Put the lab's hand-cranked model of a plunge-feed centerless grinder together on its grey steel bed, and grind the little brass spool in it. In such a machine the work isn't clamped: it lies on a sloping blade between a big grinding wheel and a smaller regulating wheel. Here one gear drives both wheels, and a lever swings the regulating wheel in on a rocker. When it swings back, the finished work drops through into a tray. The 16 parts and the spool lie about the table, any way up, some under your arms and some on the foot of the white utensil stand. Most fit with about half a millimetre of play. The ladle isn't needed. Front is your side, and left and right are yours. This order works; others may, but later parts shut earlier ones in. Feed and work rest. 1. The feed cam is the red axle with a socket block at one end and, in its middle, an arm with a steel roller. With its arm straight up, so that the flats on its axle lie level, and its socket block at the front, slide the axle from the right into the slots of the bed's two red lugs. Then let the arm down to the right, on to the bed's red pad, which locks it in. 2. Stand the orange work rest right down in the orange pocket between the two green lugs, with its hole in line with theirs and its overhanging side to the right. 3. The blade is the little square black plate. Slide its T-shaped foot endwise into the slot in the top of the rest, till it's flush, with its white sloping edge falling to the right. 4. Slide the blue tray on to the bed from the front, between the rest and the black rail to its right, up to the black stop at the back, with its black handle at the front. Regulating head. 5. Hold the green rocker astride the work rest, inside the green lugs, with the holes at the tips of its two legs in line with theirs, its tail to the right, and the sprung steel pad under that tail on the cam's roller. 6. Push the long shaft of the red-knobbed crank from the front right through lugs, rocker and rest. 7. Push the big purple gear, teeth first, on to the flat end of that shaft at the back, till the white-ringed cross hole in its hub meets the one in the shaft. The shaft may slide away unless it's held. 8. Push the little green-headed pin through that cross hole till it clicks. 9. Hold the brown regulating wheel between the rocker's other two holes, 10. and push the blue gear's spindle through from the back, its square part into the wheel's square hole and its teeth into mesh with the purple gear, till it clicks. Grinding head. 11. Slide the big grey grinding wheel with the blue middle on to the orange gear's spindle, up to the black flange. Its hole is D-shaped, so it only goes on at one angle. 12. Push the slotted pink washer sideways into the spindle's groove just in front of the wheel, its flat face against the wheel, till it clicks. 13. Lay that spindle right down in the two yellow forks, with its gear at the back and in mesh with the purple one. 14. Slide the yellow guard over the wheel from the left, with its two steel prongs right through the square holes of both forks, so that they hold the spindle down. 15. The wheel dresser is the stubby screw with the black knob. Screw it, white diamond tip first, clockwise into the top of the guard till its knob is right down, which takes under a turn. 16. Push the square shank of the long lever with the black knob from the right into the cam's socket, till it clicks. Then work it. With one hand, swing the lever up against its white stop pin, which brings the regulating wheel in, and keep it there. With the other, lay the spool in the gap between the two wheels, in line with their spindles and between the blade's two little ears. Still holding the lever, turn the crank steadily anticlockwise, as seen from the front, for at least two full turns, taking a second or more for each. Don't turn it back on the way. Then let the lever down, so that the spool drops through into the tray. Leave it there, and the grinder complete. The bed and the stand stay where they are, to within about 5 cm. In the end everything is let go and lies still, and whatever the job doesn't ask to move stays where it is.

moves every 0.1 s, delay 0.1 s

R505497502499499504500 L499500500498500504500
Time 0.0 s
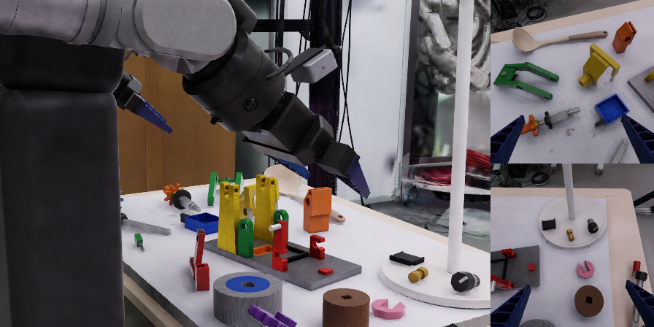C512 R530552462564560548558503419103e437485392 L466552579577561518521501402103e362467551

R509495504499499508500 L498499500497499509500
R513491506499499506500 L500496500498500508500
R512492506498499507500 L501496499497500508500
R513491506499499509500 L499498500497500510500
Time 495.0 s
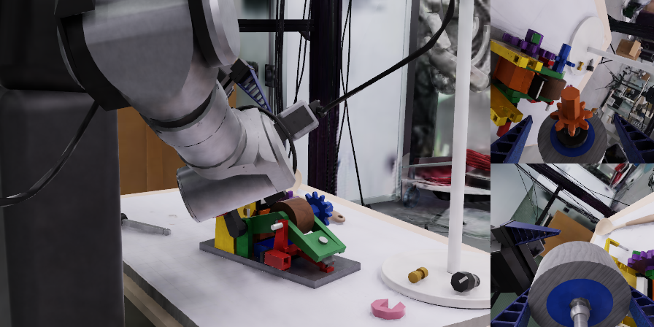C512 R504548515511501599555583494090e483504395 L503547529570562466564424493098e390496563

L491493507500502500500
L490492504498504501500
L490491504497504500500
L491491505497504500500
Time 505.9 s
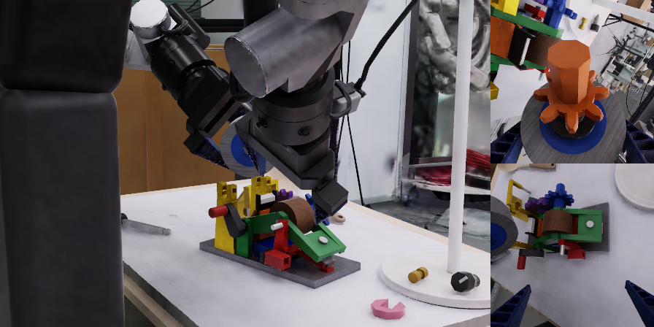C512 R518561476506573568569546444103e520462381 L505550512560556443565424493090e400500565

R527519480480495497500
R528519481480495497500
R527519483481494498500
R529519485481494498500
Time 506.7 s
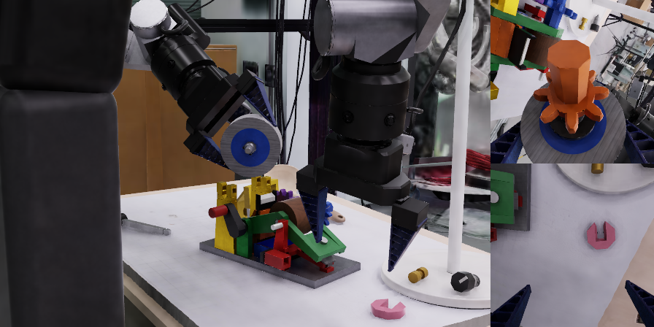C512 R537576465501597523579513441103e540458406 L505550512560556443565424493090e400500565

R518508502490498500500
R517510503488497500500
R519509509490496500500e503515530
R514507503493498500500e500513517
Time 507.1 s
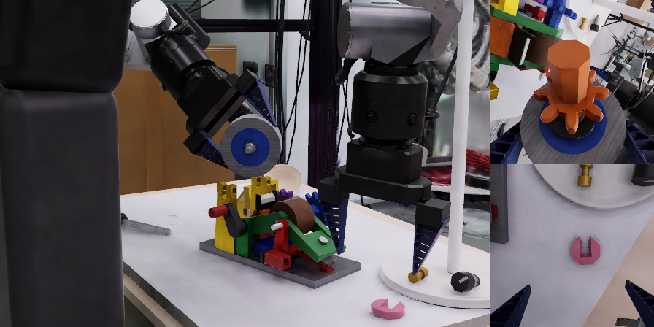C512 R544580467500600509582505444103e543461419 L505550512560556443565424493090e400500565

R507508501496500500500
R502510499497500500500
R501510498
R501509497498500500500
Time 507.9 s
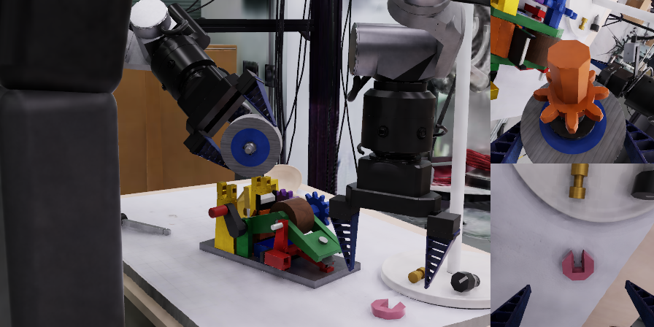C512 R548585469500600502583501445103e542467426 L505550512560556443565424493090e400500565

R500506498
R499504498
R500502496
R500501497
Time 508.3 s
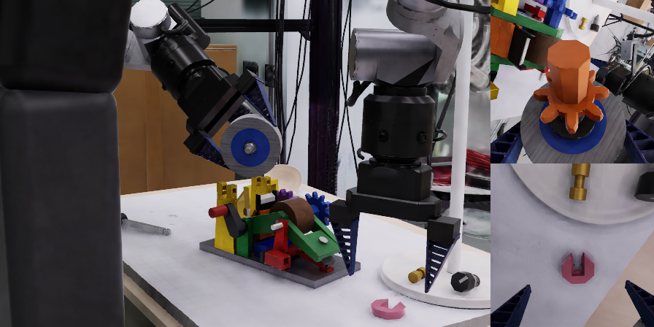C512 R548587469500600501584501445103e542468427 L505550512560556443565424493090e400500565

R500501497
R500501497
R500501497
R500501498
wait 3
R499500499499500500460
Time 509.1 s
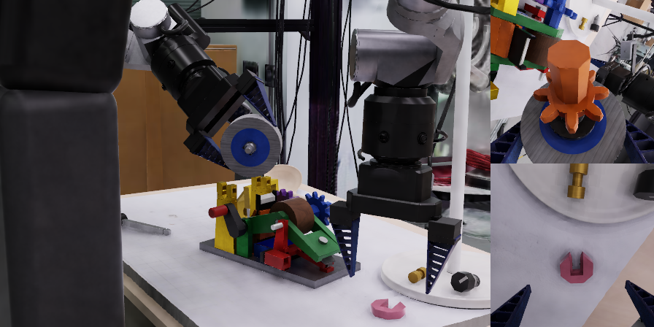C512 R548587468500600501584500445103e542468427 L505550512560556443565424493090e400500565

R499500500499500500460
R500500501500500500471
R501500501501500500490
hold
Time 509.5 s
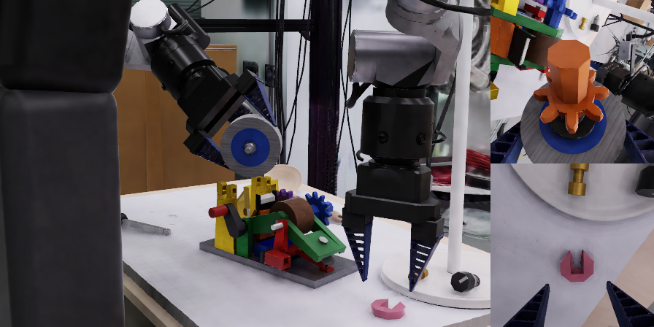C512 R548587468500600500584500446062e542469427 L505550512560556443565424493090e400500565

hold
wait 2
R500506500
R499512500501500499500
R498512500
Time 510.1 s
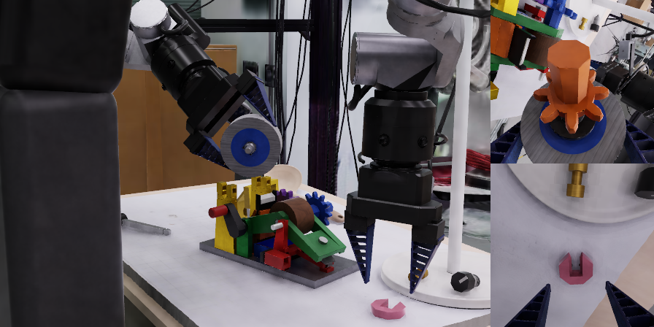C512 R548589468500600501584500445060e542469427 L505550512560556443565424493090e400500565

R499510499
R501508500
R500507500
R499507500
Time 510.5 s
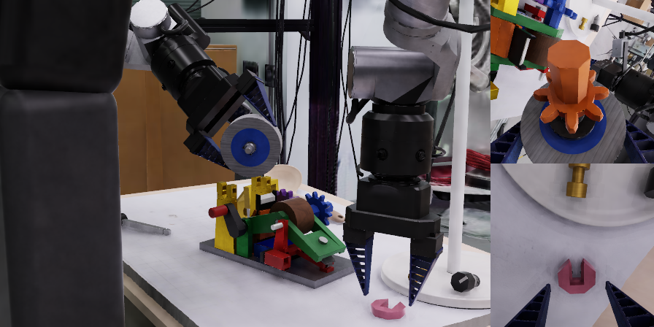C512 R548592468501600501584500445060e541472428 L505550512560556443565424493090e400500565

R499506501e496508499
R499505500e496508499
R499505501
R500505501
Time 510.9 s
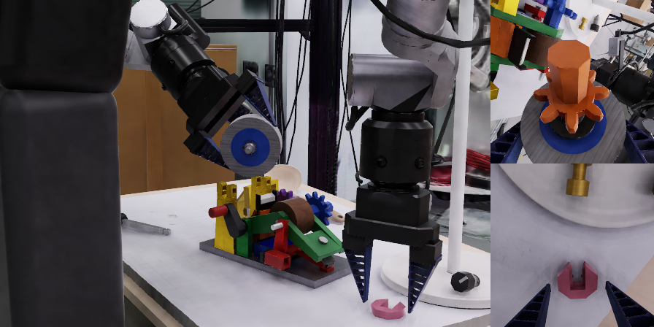C512 R548595468501600501584500445060e540475428 L505550512560556443565424493090e400500565

R500503501
hold
hold
hold
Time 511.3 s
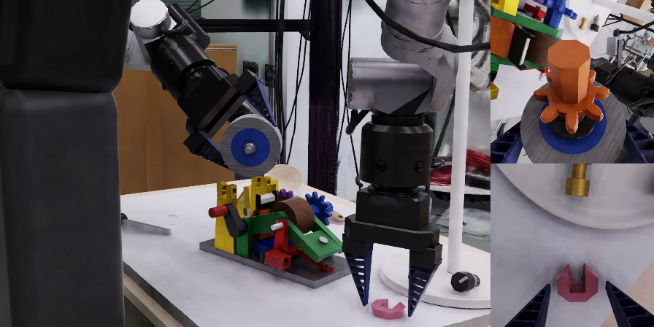C512 R548595468501600501584500445060e539475428 L505550512560556443565424493090e400500565

R500500501500499500460
R500500501500499500460
R500500501500500500460
R500500501500500500460
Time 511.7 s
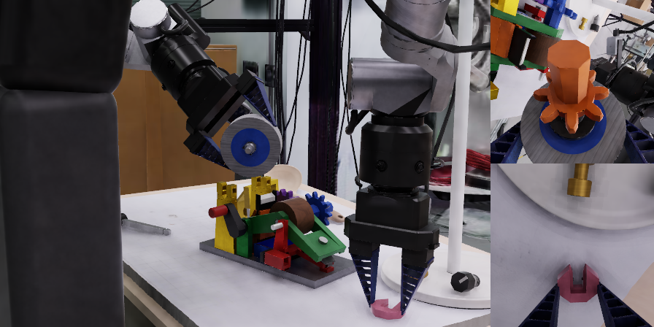C512 R548596468501600501584500446041e539475428 L505550512560556443565424493090e400500565

R500500501500500500460
R500500501500500500460
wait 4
R500485501502500499490
R500470501503501499490
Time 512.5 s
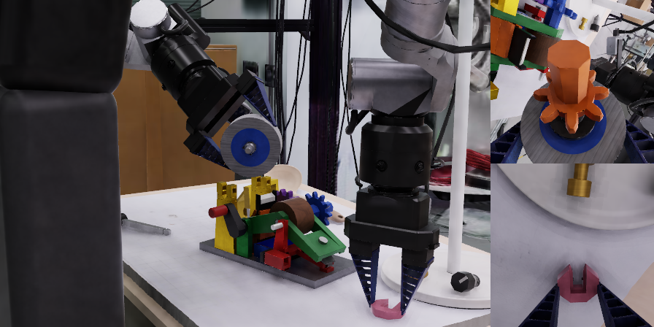C512 R547595468501600502584500446041e539474427 L505550512560556443565424493090e400500565

R494469505510501499490
R486475512517502498490
R477482511518502499490
R474484514518502500490
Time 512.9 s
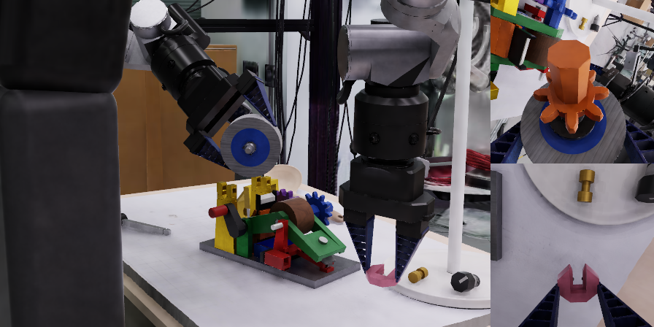C512 R544583472504598522583509444041e540467413 L505550512560556443565424493090e400500565

R473485514518502500490
R474486513518503500490
R473487513518503500490
R473487513518502500490
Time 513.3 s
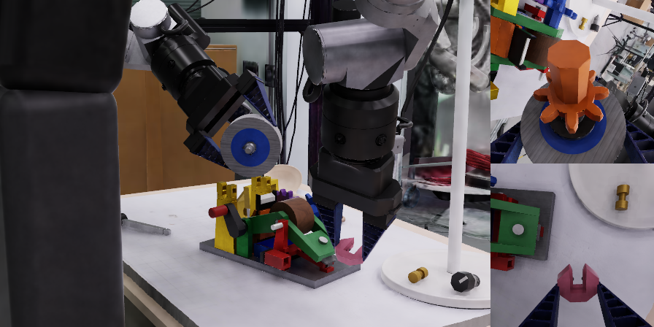C512 R534577478506588547581523446041e534468400 L505550512560556443565424493090e400500565

R473487513519502501490
R475487513518503501490
R476487512518503500490
R475487513519503501490
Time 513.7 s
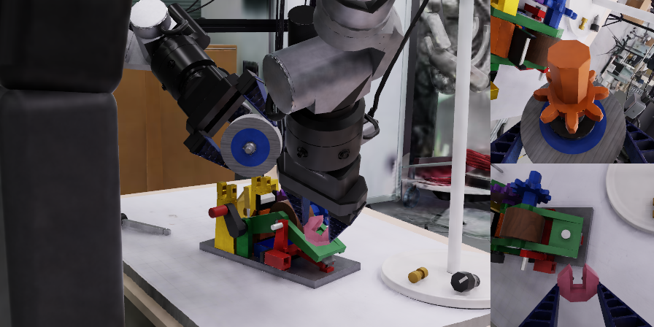C512 R525572483507574566580535451041e523473389 L505550512560556443565424493090e400500565

R474488512518503502490
R477488512518503501490
R478488513518502500490
R478490512518502501490
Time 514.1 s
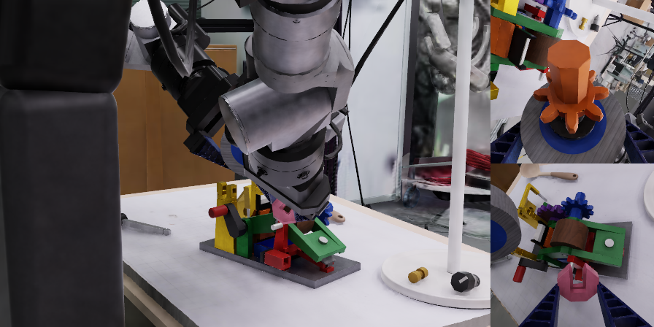C512 R513565490508550586578550463041e503483381 L505550512560556443565424493090e400500565

R479490512518502501490
R479490511517502501490
R478489512517502501490
R478489513518502501490
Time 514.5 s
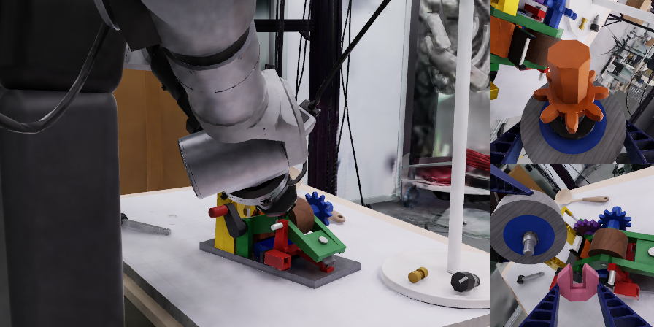C512 R503560496509526596577560477041e489492382 L505550512560556443565424493090e400500565

R481491513517501501490
R485494511513500501490
R487496510510500501490
R493498506506500500490
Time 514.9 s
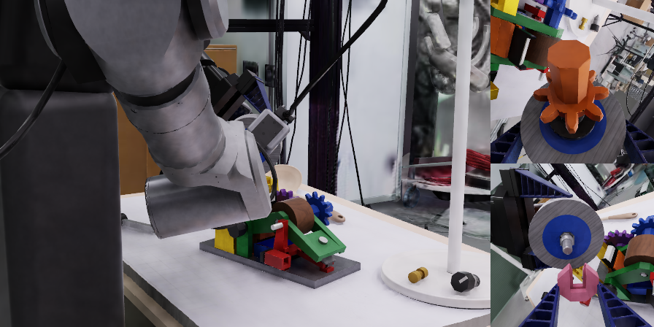C512 R497556500510507599575565488041e481498387 L505550512560556443565424493090e400500565

R498500507
R501500509
R501499511
R501499509501500500490
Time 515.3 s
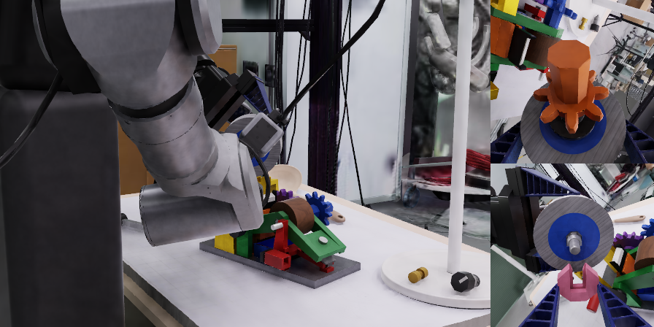C512 R496556503510504599575565490041e480500390 L505550512560556443565424493090e400500565

R500499507
R500499506
R500499506501500500490
R500499506
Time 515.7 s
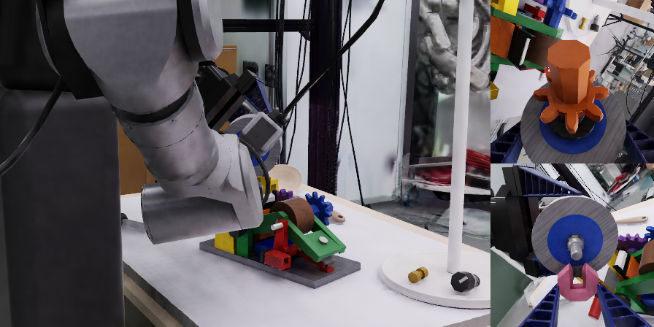C512 R496556506510502599575565491041e480502391 L505550512560556443565424493090e400500565

R500500506
R501499504
R500499502
R500499500
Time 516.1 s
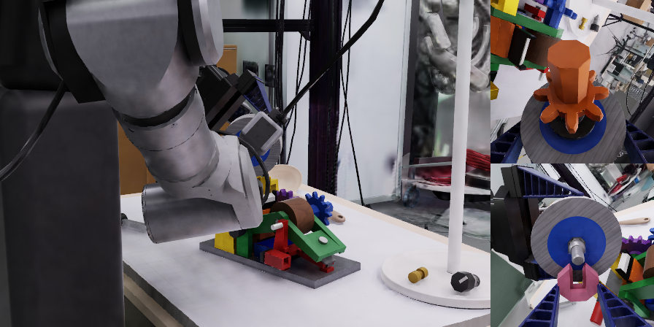C512 R496556507510502599575565491041e480502392 L505550512560556443565424493090e400500565

hold
R500499501
R501499501
R502498501
R503497501
R503496501
R504495501
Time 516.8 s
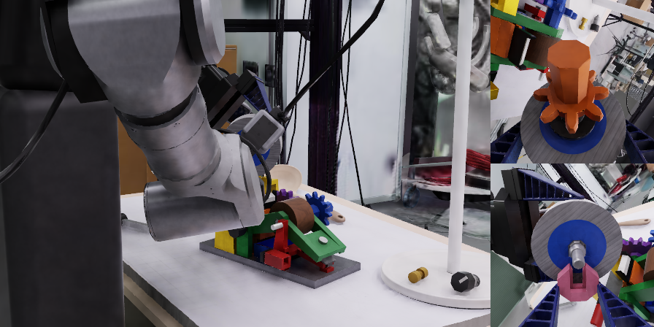C512 R497555508510502599575565491041e481502392 L505550512560556443565424493090e400500565

R503496500
R503496500
R503497500
R503497500
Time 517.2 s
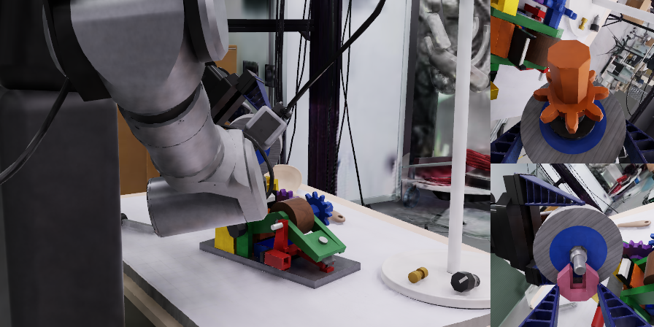C512 R497554508510502599575565491041e481502392 L505550512560556443565424493090e400500565

R503497500
R504497500
R504497500
R504496500
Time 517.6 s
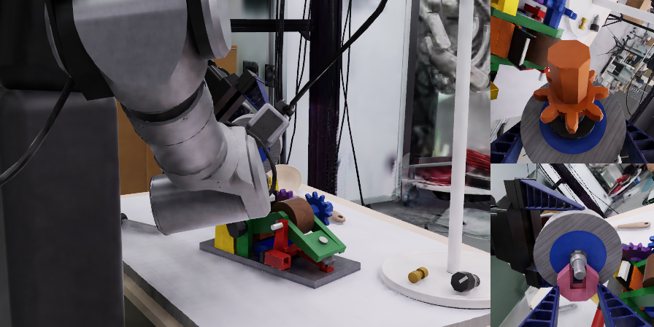C512 R498553508510502599575565491041e482501391 L505550512560556443565424493090e400500565

R502497500
R501498500
R501499500
hold
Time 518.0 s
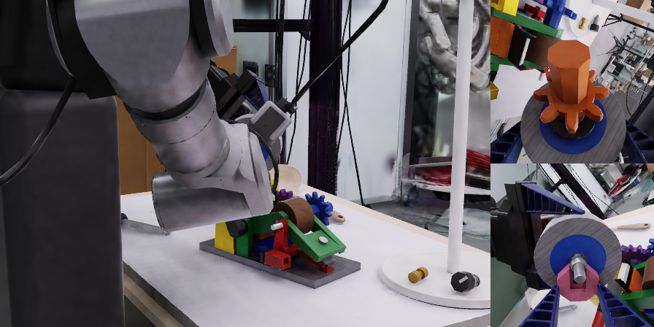C512 R499553508510502599575565491041e482501391 L505550512560556443565424493090e400500565

R501499501
R502498501
R503498501
R503497500
R503496501
R503496501
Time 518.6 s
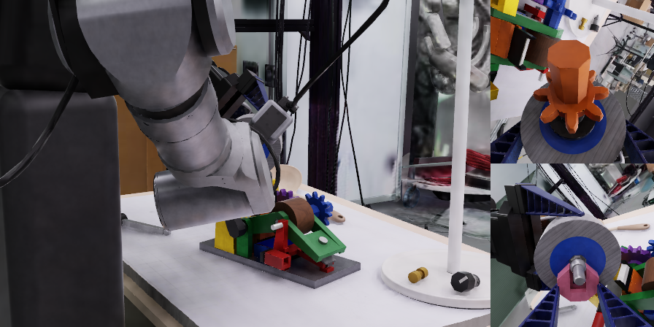C512 R499552508510502599575565491041e483501390 L505550512560556443565424493090e400500565

R504495501
R505494500
R505495500
R504496501
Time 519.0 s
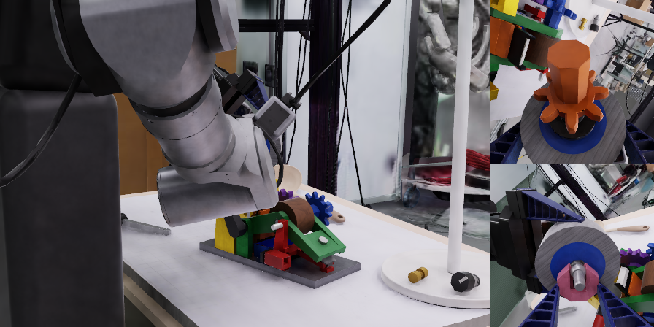C512 R500551508510502599575565491041e484500390 L505550512560556443565424493090e400500565

R503496501
R503496501
R504495501
R504495501
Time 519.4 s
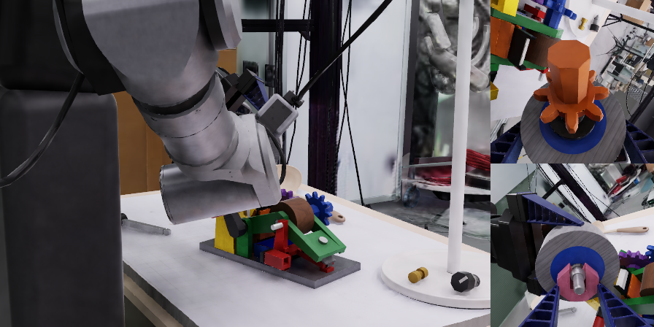C512 R501550507510503599575565491041e484500389 L505550512560556443565424493090e400500565

R504494501
R505494501
R505493501
R506493501
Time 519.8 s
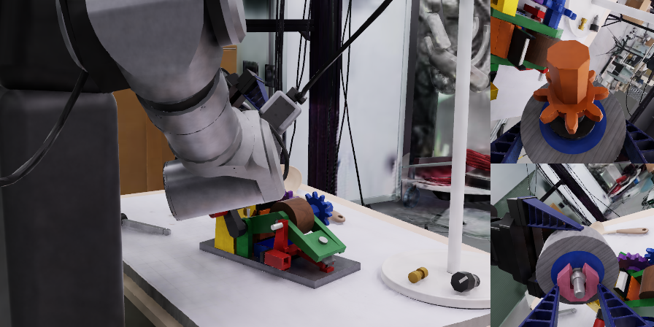C512 R502549507510503599575565490041e485499389 L505550512560556443565424493090e400500565

R504494501
R503496501
R502497501
R502497501
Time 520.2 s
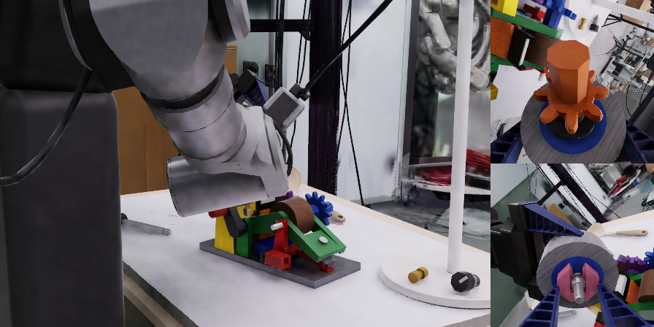C512 R503548507510503599575565491041e485498388 L505550512561556443564424494090e400500565

R502497501
R502497501
R502498501
R501498501
R501498501
R501498501
R501498501
R501498501
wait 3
R501498500
R501498500
R502497500
R502497500
R502497501
R502498501 L499502501
R501499501 L498502500
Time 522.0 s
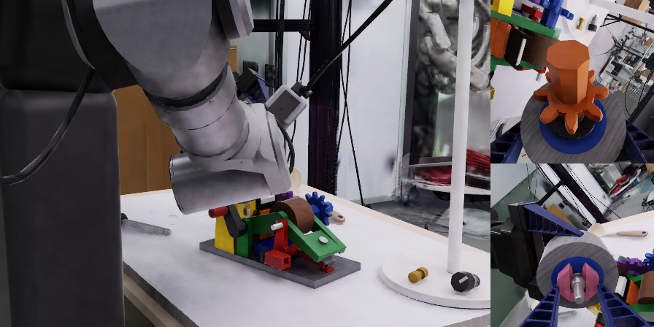C512 R503548507510503599575565491041e486498388 L506549512561556443564423494090e400500565

R500500500 L498502500
R498502501 L498502500
R497503501 L498502500
R496504500 L498502500
R496504500 L498502500
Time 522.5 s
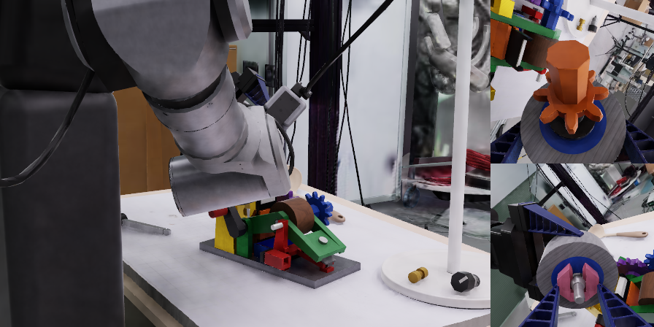C512 R503548508510502599575565491041e486499388 L506549512561556444564424494090e400500565

R496504500 L498501500
R496503500
R497503500
R497503500
R497503500
R497502499
R497502499
R498502499
R498502499
R498502499
R498502499
R498502499
R498502499
R498502499
R498502499
R499501500500499500518
R500500500500500500518
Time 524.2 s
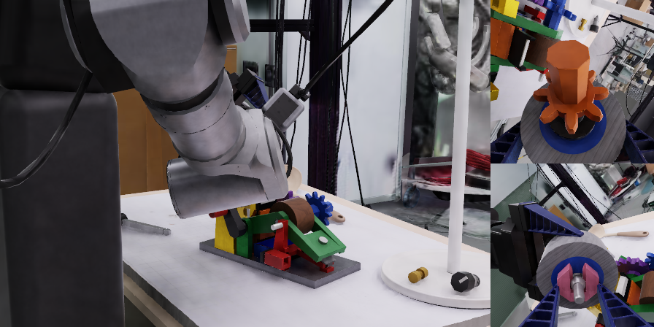C512 R503548508510501599575565491042e485499389 L505550512560556443565424493090e400500565

R499500494499500500516
R497502487 L502499500
R496505482 L503499501
R495506482 L503499502
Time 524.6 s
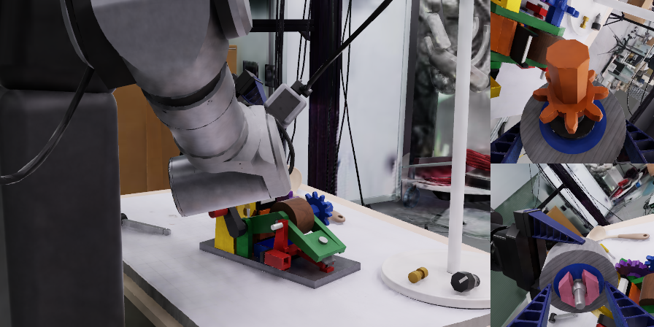C512 R503547505510500599576565492058e486497387 L504550511560556443565424493090e400500565

R496506482497500501500 L503499502
R496505487497500501500 L503499502
R500508489493501501500 L502497505501503501490
R504512488489501502500 L501495509502506502490
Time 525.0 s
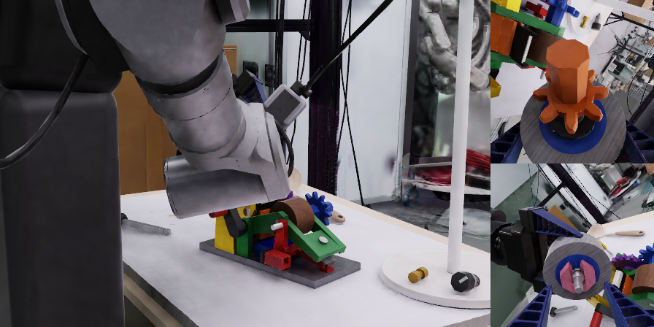C512 R503547500511505599575565489058e486494383 L504550511558557441566425492090e401499566

R506513487487501502500 L502494513503507501490
R502509491491500501500 L502495510502504501490
R503509496493500501500 L502497510502505501490
R507514498491501502500 L500498511502507501490
